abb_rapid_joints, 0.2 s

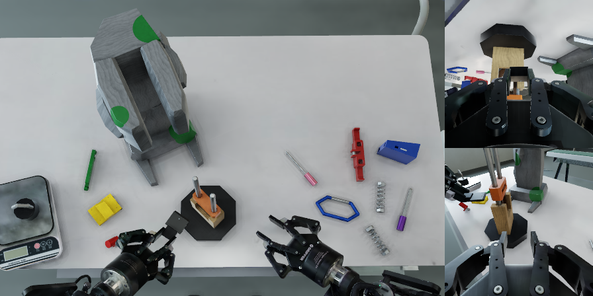R joints 13 -37 13 95 40 16 7, 270 -76 126, 54 74 -39, 79 -61 -6, 40. L joints 9 40 -39 -123 -39 21 -20, 245 140 128, 59 -44 -67, 60 80 0, 26. Camera 141 18 1183, 28 1 -96, 2 -100 0
T_ROB_R: MoveAbsJ [13.2,-37.1,13.1,95.3,40.0,15.8,7.2], vmax, fine, tool0;
T_ROB_R: g_MoveTo 39.9;
T_ROB_L: MoveAbsJ [9.3,40.5,-39.2,-122.7,-38.5,20.7,-20.0], vmax, fine, tool0;
T_ROB_L: g_MoveTo 26.0;

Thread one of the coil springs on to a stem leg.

T_ROB_R: MoveAbsJ [18.4,-50.7,14.1,104.4,51.4,0.8,2.1], vmax, fine, tool0;
T_ROB_R: g_MoveTo 41.0;
T_ROB_L: MoveAbsJ [5.8,42.8,-40.0,-127.1,-39.9,24.0,-16.9], vmax, fine, tool0;
T_ROB_L: g_MoveTo 0.0;
